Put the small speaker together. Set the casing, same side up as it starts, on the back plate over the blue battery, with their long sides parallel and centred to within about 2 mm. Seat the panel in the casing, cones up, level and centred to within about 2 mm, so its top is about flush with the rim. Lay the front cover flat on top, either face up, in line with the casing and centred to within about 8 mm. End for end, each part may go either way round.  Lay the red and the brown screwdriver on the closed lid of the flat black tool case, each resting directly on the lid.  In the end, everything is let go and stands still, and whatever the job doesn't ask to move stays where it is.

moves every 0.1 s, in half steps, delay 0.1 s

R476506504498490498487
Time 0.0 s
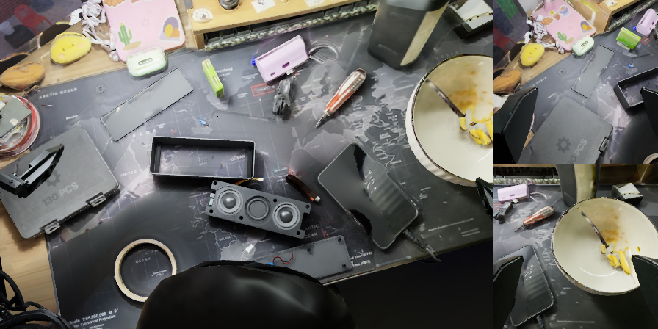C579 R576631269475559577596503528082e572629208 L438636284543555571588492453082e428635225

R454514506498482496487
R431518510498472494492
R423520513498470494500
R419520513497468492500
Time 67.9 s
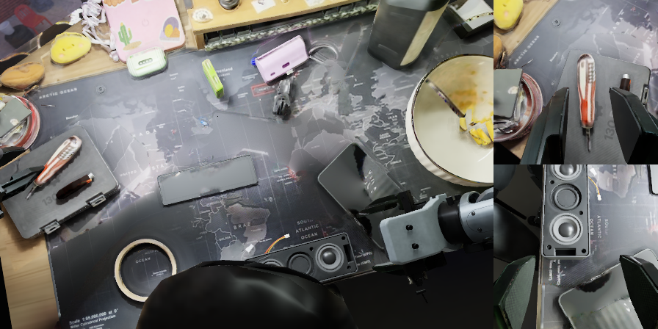C579 R539657256439578485474498597063e580608219 L429660280552568552572498430031e419614214

R432510528
R434510528
R434510528498502496500
R434510528
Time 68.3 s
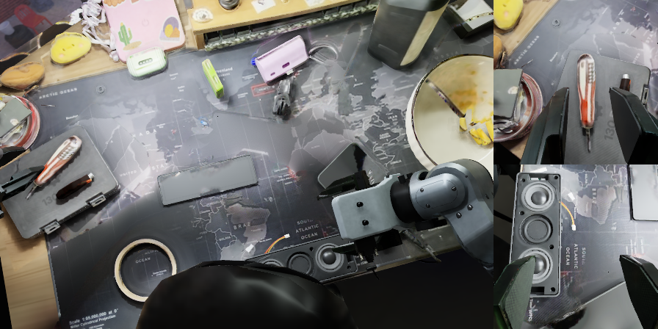C579 R527658262439578485474499597063e577615227 L429660280552568552572498430031e419614214

R432510530498502498500
R432510530
R435510534
R435510536500504496500
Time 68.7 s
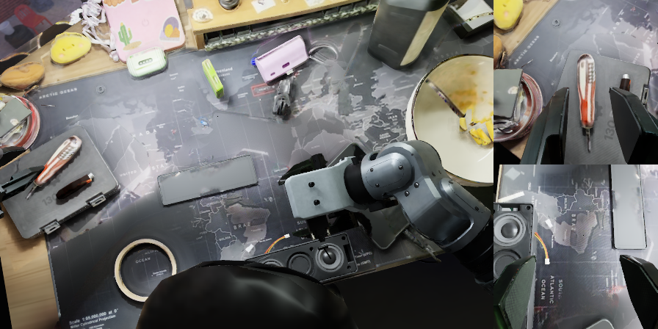C579 R514659267439577484474500597063e571621237 L429660280552568552572498430031e419614214

R435510536
R437510535500504496500
R435508536
R458506526
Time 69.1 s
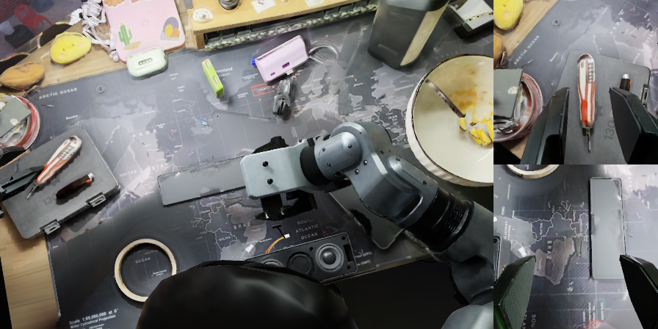C579 R502660272439577484476501597063e562624245 L429660280552568552572498430031e419614214

R464506523
R464504523
R456502524
R469502519
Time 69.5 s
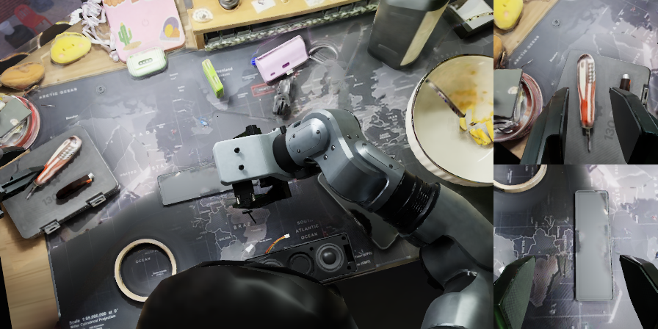C579 R495661276439578484476502597063e555625250 L429660280552568552572498430031e419614214

R479508514
R483510509
R481510508
R482508505
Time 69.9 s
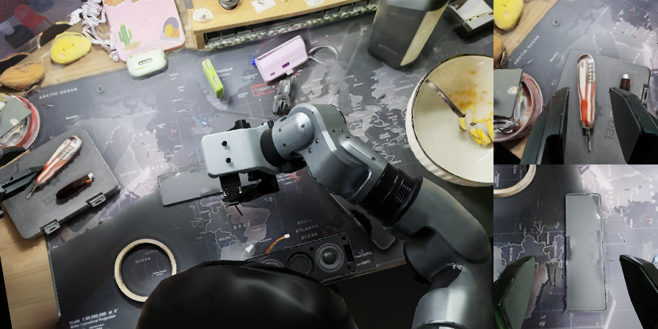C579 R492663278440578484478503597063e551625252 L429660280552568552572498430031e419614214

R482508505
R484506505
R482508505
R486504505
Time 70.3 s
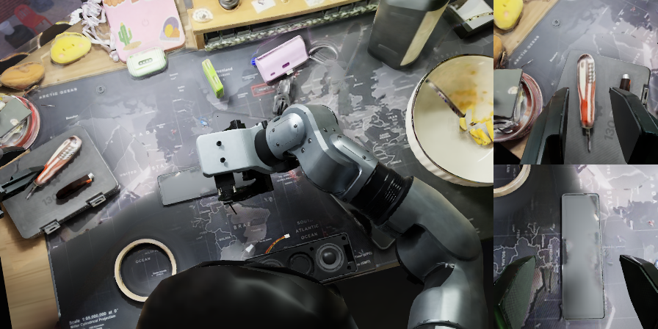C579 R491666279440578484478503597063e549626252 L429660280552568552572498430031e419614214

R488500503
R492496503
R490494501
R490494501
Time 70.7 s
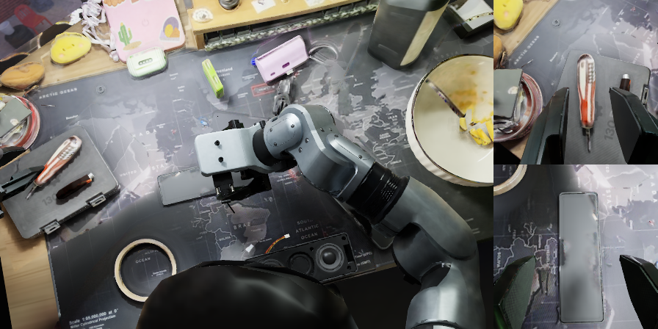C579 R490667279440578484478503597063e548626252 L429660280552568552572498430031e419614214

R490494501
R492494501
R494496501
R498496500
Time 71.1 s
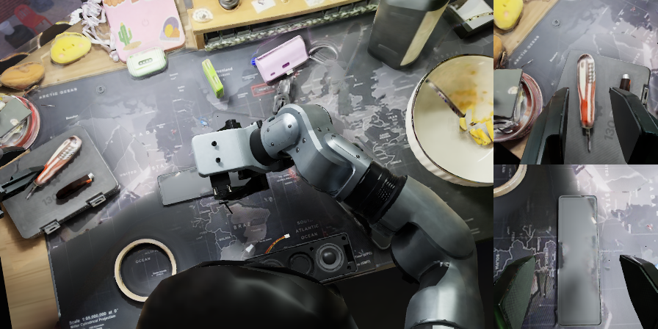C579 R489666279440578485477501597063e548626252 L429660280552568552572498430031e419614214

hold
hold
hold
hold
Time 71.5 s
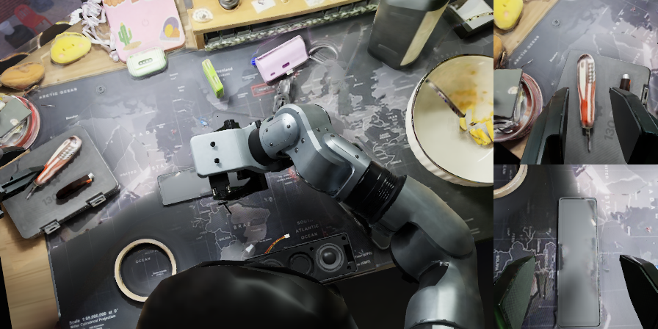C579 R489666279440578485476501597063e548626252 L429660280552568552572498430031e419614214

R498524500
R494550501
R494568501
R496572498
R498558498
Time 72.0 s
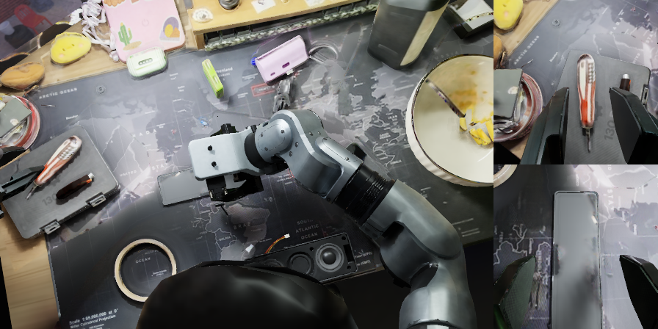C579 R488674280440578485476500597063e545629251 L429660280552568552572498430031e419614214

R498548496
R500528496498500498472
R504516496498502498472
R503508494498500498484
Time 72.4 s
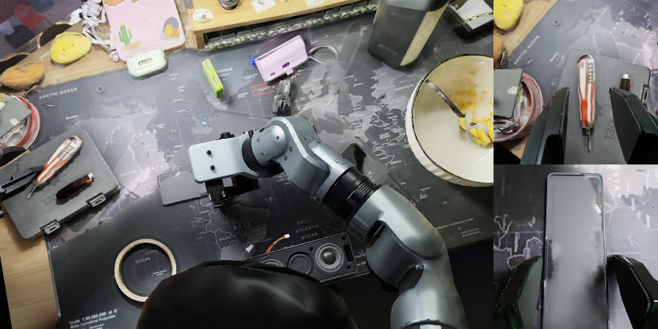C579 R487679280440578486476500597049e542630251 L429660280552568552572498430031e419614214

R503508494498502498490
R501508494498500498490
R501508494498500498490
R504490496
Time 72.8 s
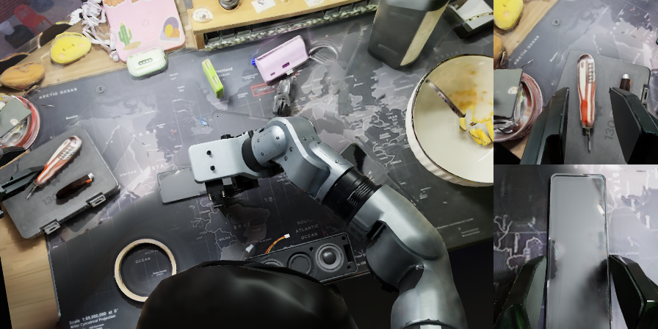C579 R487679280440578486476500597046e542630251 L429660280552568552572498430031e419614214

R504472496
R502450496
R494434499
R490428501
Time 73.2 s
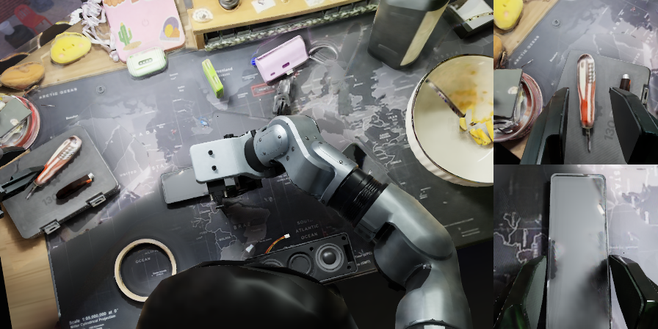C579 R488675279442580486477501597046e544629251 L429660280552568552572498430031e419614214

R492430499
R494452501
R494472501
R494484501
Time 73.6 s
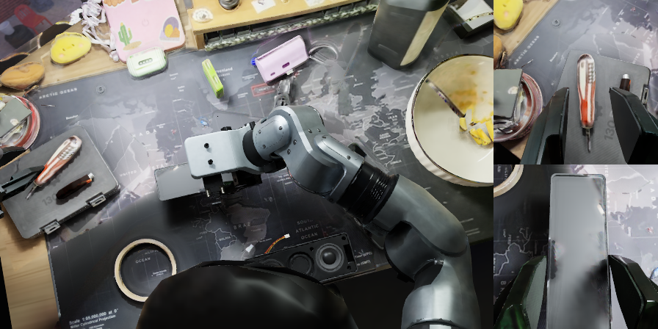C579 R488667279442580485477501597046e546626253 L429660280552568552572498430031e419614214

R494486502
R494486502
R494488502
R496492502
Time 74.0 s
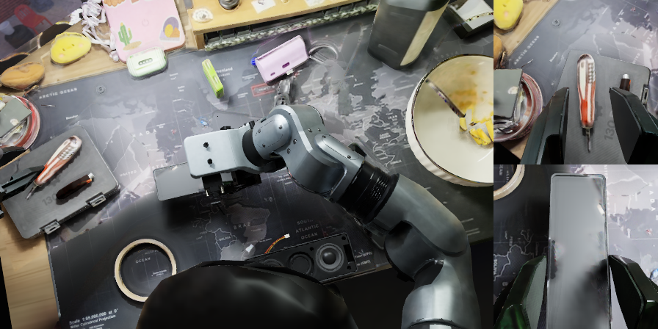C579 R488666279441580485477501597046e546626253 L429660280552568552572498430031e419614214

R498494500
hold
hold
hold
